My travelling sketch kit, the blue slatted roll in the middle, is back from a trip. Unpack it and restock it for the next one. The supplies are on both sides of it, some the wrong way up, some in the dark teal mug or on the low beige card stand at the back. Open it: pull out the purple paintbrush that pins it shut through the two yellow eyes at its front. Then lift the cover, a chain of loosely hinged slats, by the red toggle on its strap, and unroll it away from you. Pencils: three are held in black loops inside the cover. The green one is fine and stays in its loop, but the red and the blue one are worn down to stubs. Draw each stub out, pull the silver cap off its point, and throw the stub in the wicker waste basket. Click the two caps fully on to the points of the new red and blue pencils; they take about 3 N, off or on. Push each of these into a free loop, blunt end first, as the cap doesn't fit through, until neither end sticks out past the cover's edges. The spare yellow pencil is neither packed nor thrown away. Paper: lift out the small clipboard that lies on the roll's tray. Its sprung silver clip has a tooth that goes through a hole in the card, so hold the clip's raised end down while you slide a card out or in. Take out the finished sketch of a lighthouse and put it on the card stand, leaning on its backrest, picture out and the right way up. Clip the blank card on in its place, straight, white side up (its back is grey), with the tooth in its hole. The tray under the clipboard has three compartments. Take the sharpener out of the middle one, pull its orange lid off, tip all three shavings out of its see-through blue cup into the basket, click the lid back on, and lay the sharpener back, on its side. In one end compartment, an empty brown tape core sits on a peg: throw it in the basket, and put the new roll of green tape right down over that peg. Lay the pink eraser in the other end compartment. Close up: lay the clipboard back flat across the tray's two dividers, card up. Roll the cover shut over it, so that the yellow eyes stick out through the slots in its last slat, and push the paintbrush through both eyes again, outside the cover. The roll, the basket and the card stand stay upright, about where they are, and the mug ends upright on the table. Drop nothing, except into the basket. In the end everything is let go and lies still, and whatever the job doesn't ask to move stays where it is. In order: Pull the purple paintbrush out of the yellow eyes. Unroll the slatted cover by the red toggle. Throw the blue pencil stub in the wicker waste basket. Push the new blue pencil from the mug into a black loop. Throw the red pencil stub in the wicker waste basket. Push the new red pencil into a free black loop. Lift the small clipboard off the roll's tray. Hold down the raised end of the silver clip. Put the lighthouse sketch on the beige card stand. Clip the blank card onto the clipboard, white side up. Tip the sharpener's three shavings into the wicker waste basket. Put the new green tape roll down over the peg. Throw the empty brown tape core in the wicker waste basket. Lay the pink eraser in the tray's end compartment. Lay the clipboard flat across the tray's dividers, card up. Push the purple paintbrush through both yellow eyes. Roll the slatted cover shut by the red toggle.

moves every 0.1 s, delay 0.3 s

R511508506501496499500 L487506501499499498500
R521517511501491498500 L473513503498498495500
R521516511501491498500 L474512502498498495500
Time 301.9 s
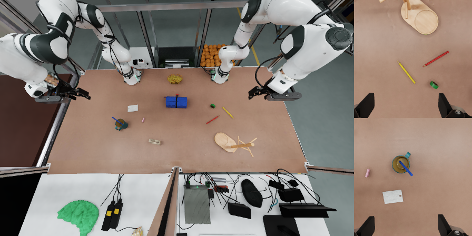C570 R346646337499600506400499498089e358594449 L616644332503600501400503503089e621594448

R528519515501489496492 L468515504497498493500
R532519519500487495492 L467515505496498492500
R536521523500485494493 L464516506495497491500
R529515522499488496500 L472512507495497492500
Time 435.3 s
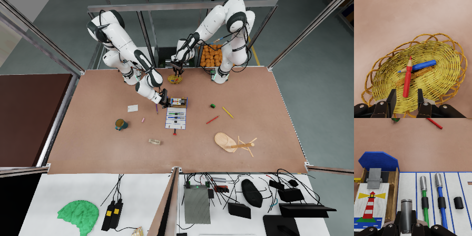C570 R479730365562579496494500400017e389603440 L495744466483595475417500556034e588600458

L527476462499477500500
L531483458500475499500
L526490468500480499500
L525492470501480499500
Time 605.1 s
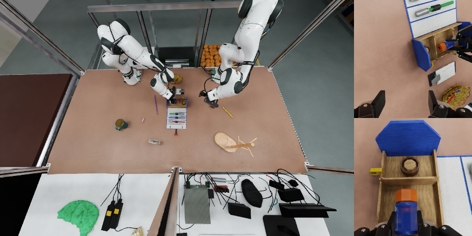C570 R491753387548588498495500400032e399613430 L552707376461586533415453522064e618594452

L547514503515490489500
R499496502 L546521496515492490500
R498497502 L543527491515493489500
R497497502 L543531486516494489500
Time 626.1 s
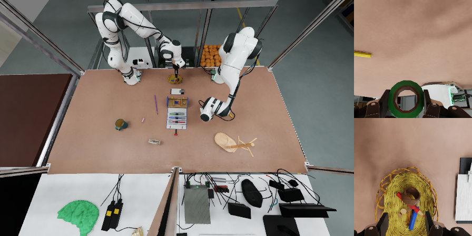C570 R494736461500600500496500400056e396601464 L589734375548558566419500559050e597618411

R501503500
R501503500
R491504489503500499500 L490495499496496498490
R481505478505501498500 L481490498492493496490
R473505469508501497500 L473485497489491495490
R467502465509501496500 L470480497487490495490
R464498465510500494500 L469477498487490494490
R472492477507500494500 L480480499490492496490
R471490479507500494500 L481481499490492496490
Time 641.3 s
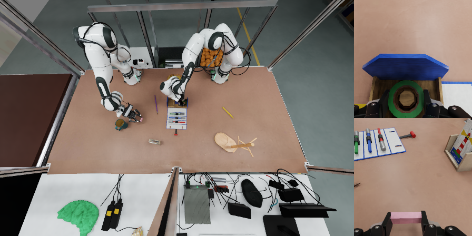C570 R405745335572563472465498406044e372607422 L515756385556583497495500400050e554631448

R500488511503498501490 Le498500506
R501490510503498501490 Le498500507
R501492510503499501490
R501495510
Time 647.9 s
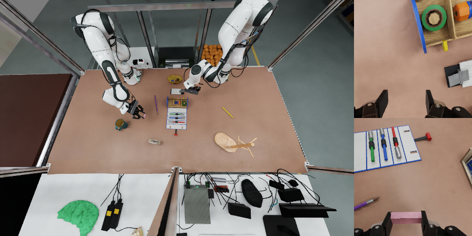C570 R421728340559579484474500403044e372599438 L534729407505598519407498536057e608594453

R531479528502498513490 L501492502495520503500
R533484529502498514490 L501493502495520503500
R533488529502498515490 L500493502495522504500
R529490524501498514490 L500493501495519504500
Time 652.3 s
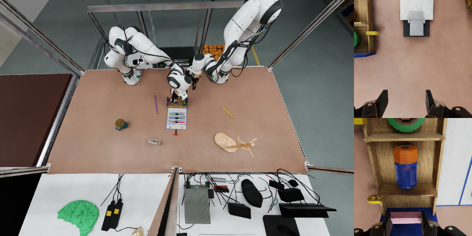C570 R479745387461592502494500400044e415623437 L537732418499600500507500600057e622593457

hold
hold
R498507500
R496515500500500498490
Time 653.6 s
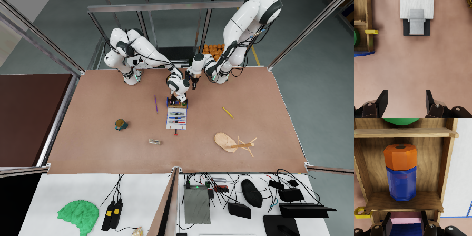C570 R476755387460592502495500400044e417626436 L537733419500600500506500600057e621593457

R495505500
R496504500500500498514
R496504500500500498514
R496504500500500498514
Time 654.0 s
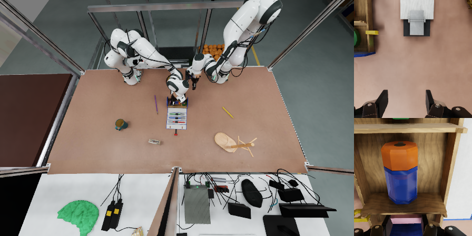C570 R475757387459591502494500400044e417627435 L537732418500600500506500600057e621593457

R496503501500501498508
R497501502
R498499503
R499496503
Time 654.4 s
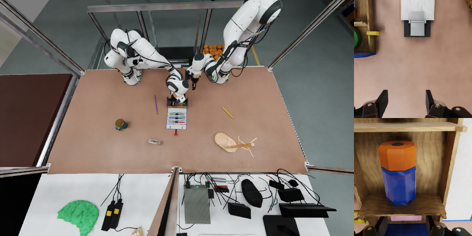C570 R474758386460592502494500400058e417627435 L537732418500600500506500600057e621593457

R500495502
R499495502
R499496501
R499497501
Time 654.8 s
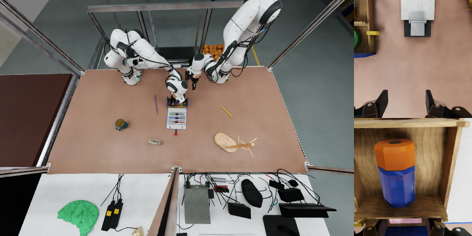C570 R474759386461592503494500400058e417627434 L537732418500600500506500600057e621593457

R504486501
R509475501501501501500
R512463498500501501500
R514454495500502500500
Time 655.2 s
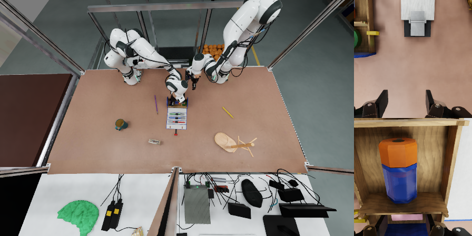C570 R474757387461592502494500400058e416625435 L537732418500600500506500600057e621593457

R517450491499503499500
R514462492
R508464489498505499493 L492502502
R503465486497508498493 L483504503
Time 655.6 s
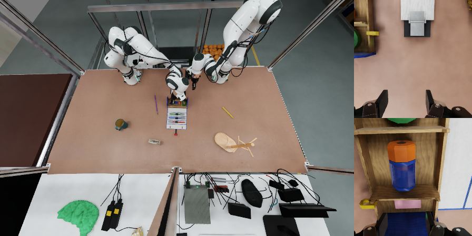C570 R477746386463593501493499400058e414622436 L536732418500600500506500600057e621593457

R500462483496511497493 L475507505
R499468486497509497500 L477507504
R492474491496511497500 L469511506
R485480498496512496500 L462513507
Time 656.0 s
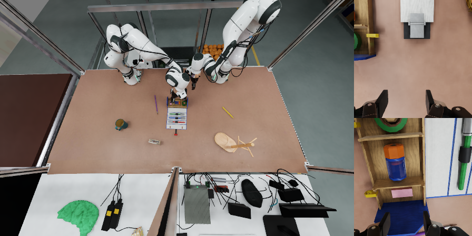C570 R479735382466594500486495401051e410617438 L534732419500600499507501600057e618593457

R479484503495514495500 L454514509
R474492509495515493494 L450516509
R469498514495516492494 L448517509
R466502519495516492495 L448518507
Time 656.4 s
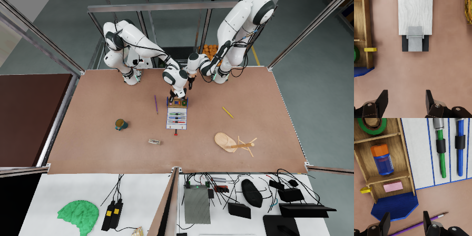C570 R476727379470595498475490404051e404612439 L525734421500600499507501600057e609594457

R461506523495517491500 L462514504
R458507525495518490500 L477509500
R462506522495516491500 L489504498
R461505522495516491500 L496500498502498502500
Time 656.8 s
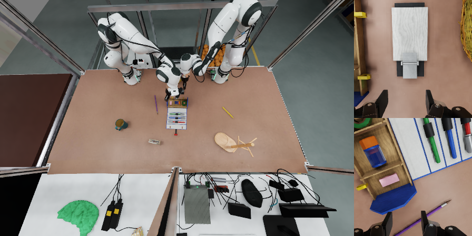C570 R468727382477597495459485410045e396605444 L511739424501600498507502600057e597597458

R461505521494517491500 L499498500503498502500
R466503517494515492500 L499497500503498502500
R463503517494516492494 L500498499502499502500
R462503517493517491494 L501498498
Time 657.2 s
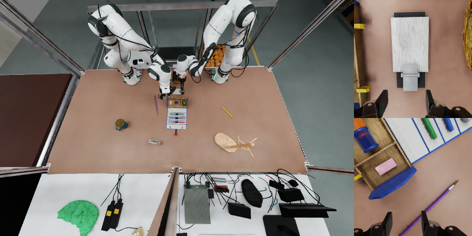C570 R456731389484598493443485419045e385599450 L508740424502600498507502600057e592598459

R466502513493515492495 L501498498
R465503516493516491500 L502498498
R466503518494517491500 L502498499
R472501514495515492500 L502498500
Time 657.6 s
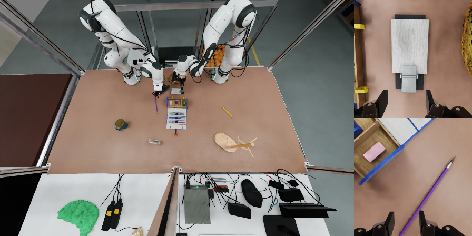C570 R445734395490599488429484431039e376595455 L508740424500600500505500600057e592598458

R478501514500518493495 L502498501
R485501512504521494495 L502498502
R491501511506523494495 L502499502
R496502510507522494500 L502500502
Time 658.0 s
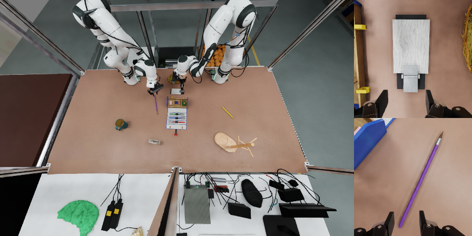C570 R435738402494599485418487444039e368593459 L508740423500600500506500600057e592598458

R498502508507519495500 L503500502
R501499503505514496500 L502501501
R502498502504512496500 L502500501
R504497502504511496500
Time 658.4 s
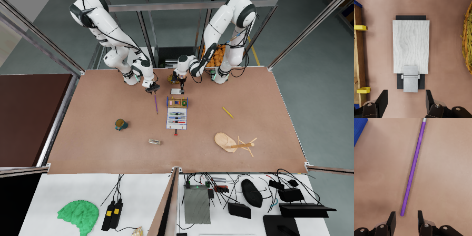C570 R431740407495600492408492461035e365593461 L508740423500600500506500600057e592598458

R504498503504511496500
R504498503504511496500
R504498503504511496500
R504497503504510496500
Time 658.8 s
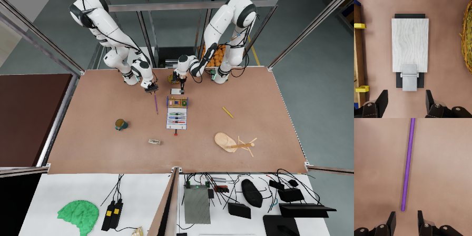C570 R429742409496600495405495470035e365593461 L509740424500600500506500600057e593598458

R506496500503507496500
R507494499502505497500
R508493497501504497500
R509493497501503497500
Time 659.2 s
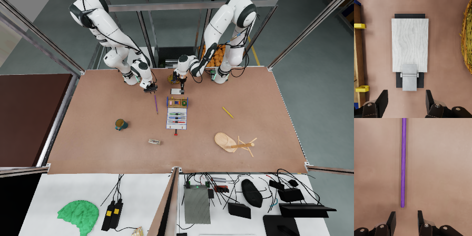C570 R428743411497600499403497478035e365593461 L508739424500600500506500600057e593598458

R509493497501503497500
R509493497501502497500
R508493498
R507495498
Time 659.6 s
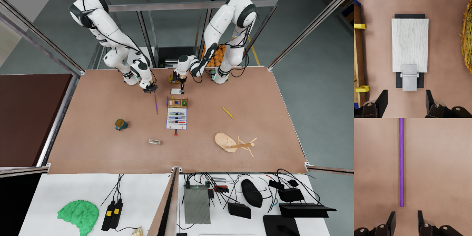C570 R428743411498600499402498480035e365593461 L508739424500600500506500600057e593598458

R506496499
R504498499
R502500498
hold
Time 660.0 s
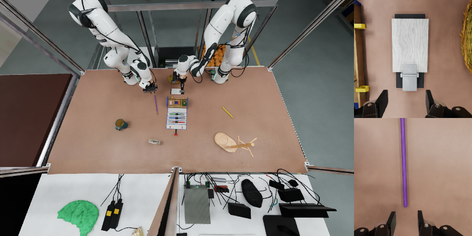C570 R429741411500600499402500482035e364592461 L508739424500600500506500600057e593598458

R499502499
R499502500
R499502500
R499502500
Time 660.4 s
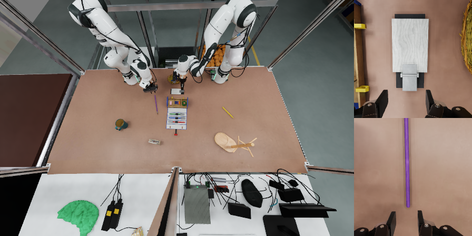C570 R430741410501600499402501481035e363592461 L508739424500600500506500600057e593598458

R500502499
R500502499
R500502499
R500502499
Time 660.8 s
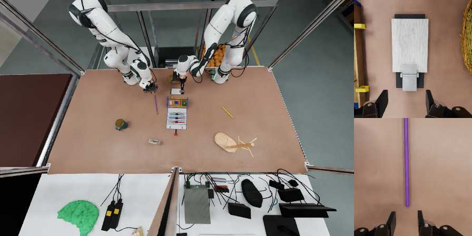C570 R430741410501600499402500480035e363592461 L508739424500600500506500600057e593598458

R500502499 L497512499
R500502499 L494524498
R500502499 L495534499
R500502499 L496540500
R500502499 L496540501
L496535503
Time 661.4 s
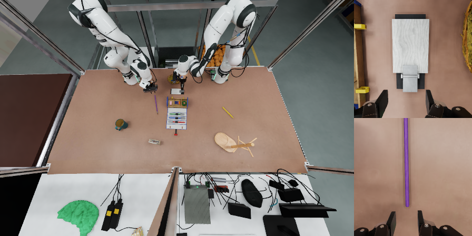C570 R430741410500600500402500480035e364592461 L508742423499600499506501600057e591599458

L496528503
L496522503
L496518502
L496515501
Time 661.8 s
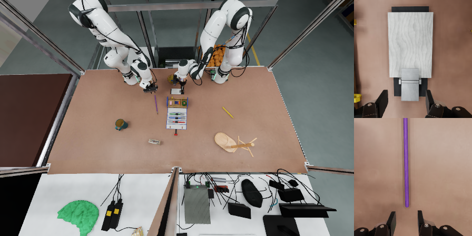C570 R430741410500600500402500480035e364592461 L509751423500600499506502600057e585602458

L497515501
L497515501
L497516501
L497516501
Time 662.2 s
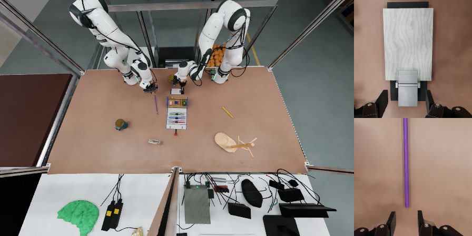C570 R430741410500600500402500480035e364593461 L509754424500600498507502600057e581603458

L497513501
L496511501
L496509501
L496508501
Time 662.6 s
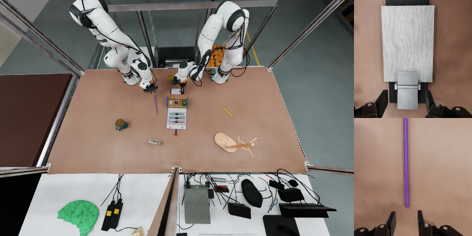C570 R430741410500600500402500480035e364593461 L509757423500600498507502600057e580604458

L496507501
L496507502
L496507501
L496505500
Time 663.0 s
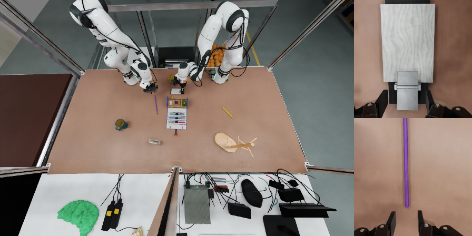C570 R430741410500600500402500481035e364593461 L509757424500600499506501600057e579605458

L496503499
L496501499
L498500499
L499499500
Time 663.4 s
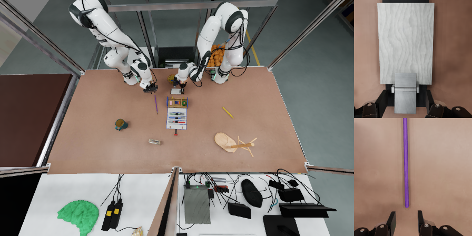C570 R430741410500600500402500481035e364593461 L509759424500600500506500600057e578605457

hold
L501499501
L502499501
L502499501
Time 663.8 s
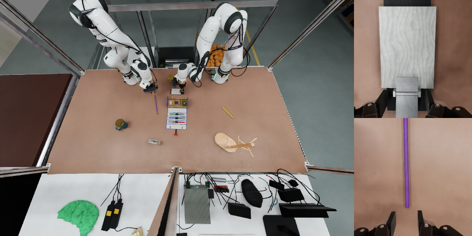C570 R430741410500600500402500481035e364593461 L508759424500600500506500600057e577606457

L502499501
L502499501
L502499501
L502499501
L502499501500499499460
L502499501500499499460
L502499501500499499460
L501499501500499499462
L501499501500499499462
L501499501500499499462
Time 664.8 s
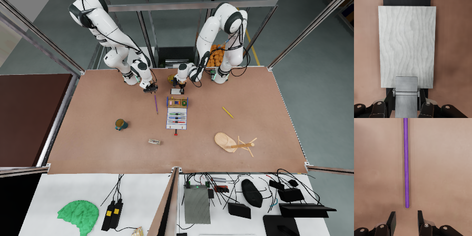C570 R430741410500600500402500481035e364593461 L508759424500600500506500600038e577606457

hold
hold
hold
hold
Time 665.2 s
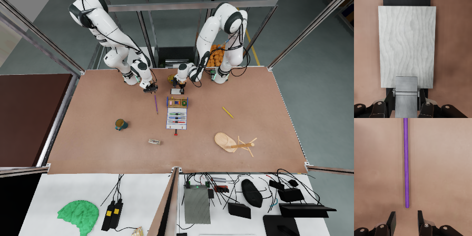C570 R430741410500600500402500481035e364593461 L508759424500600500506500600038e577606457

L501494500
L501490499
L500477499
L499464498
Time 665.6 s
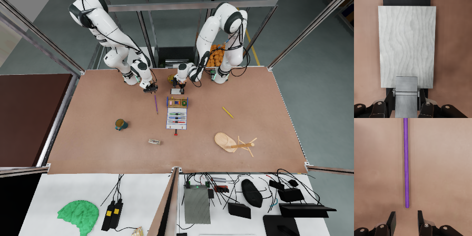C570 R430741410500600500402500481035e364593461 L508759424501600500505500600038e578606458

L498454484
L498448470
L499460456499502502490
L500475448498502502490
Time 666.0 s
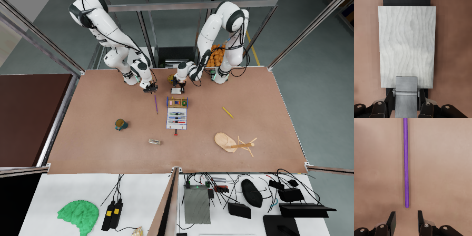C570 R430741410500600500402500481035e364593461 L509753424502600501504499600038e582603458

L500489446498503502490
L500498445498504501490
L498501445498504501490
L495503447498504500490
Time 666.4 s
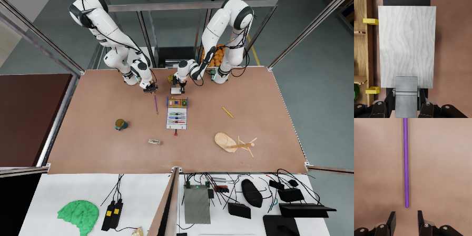C570 R430741410500600500402500481035e364593461 L509743413500600501502499600038e588600456

L493505459499503500490
L492506464499503500490e486511483
L491506469499503501490e487510484
L491506471499503501490
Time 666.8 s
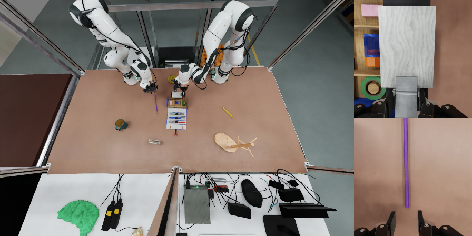C570 R430741410500600500402500481035e364593461 L511741401500600501503499600038e587601453

L493505473499504501490
L493505476499504500490
L493505480500504500490
L492505482500503501490
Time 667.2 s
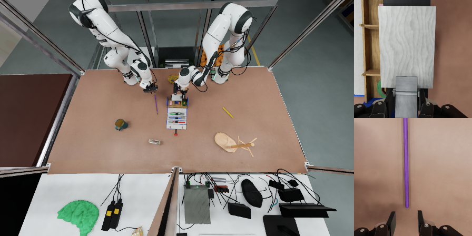C570 R430741410500600500402500481035e364593461 L511742392500600500503500600038e585603450

L492505482500503501490
L492505483500503501490
L492505484500503501490
L492505487500503501490
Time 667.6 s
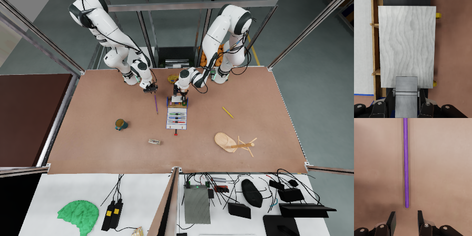C570 R430741410500600500402500481035e364593461 L511741389501600500503500600038e584604448

L492506489500503501490
L493506491500503502490
L493505492500503502490
L493505493500503502490
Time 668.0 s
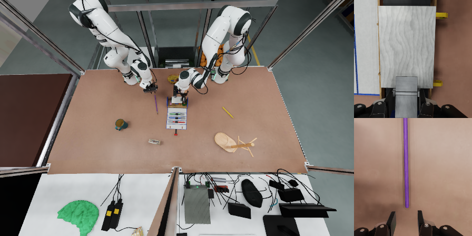C570 R430741410500600500402500481035e364593461 L511741387501600500504500600038e584604447

L492505493500503502490
L493505493
L494504494
L495503496
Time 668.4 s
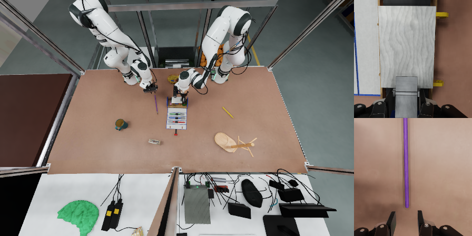C570 R430741410500600500402500481035e364593461 L510742386501600500505500600038e583605447

L497501498
hold
hold
hold
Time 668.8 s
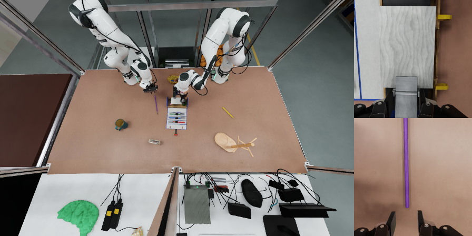C570 R430741410500600499402500481035e364593461 L509743384500600500506500600038e582606446

L501499501
L501499501
L501499501
L501499501
L501499501
L501499501
L501499501
L500504502
L500508502
L500508502
L500511502500499500490
L500513502
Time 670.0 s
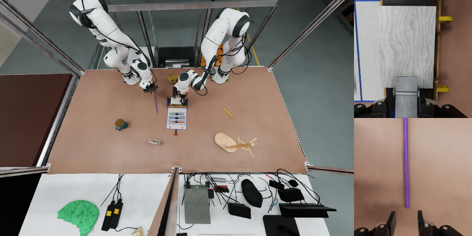C570 R430741410500600500402500481035e364593461 L508743384499600500506500600038e582606446

L500512502
L501512502
L501511501
L501511501
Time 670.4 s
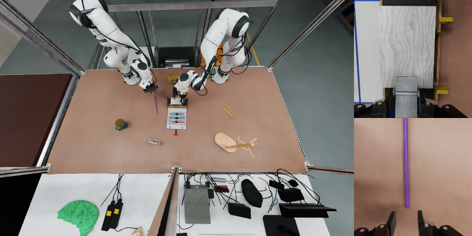C570 R430741410500600500402500481035e364593461 L508744385499600500505500600038e581606445

L501511501
L501511501
L502511501
L502509501
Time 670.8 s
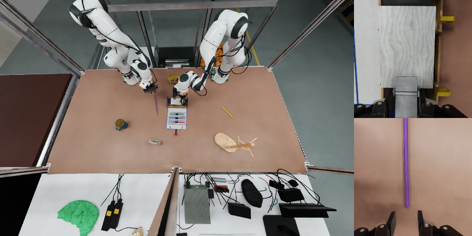C570 R430741410500600500402500481035e364593461 L508746385499600500505500600038e580607445

L502508501
L502506501
L501505501
L501505501
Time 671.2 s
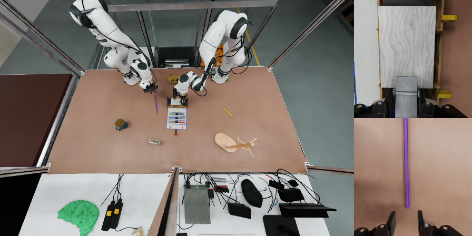C570 R430741410500600500402500481035e364593461 L508748385499600500505500600038e579608445

L501505501
L501505501
L501504501
L501502500
hold
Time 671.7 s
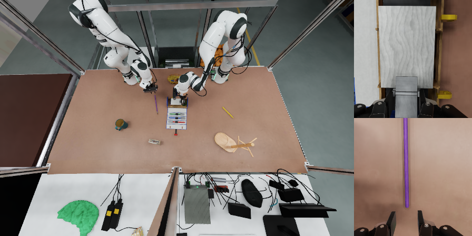C570 R430741410500600500402500481035e364593461 L508748385499600500505500600038e579608445

hold
hold
L501499499500500500516
L501499499500500500516
L501499500500500500516
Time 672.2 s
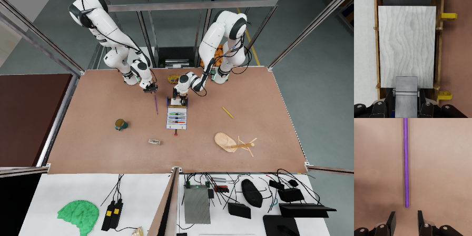C570 R430741410500600500402500481035e364593461 L508749385499600500505500600038e578608444

L500499500500500500510
hold
hold
hold
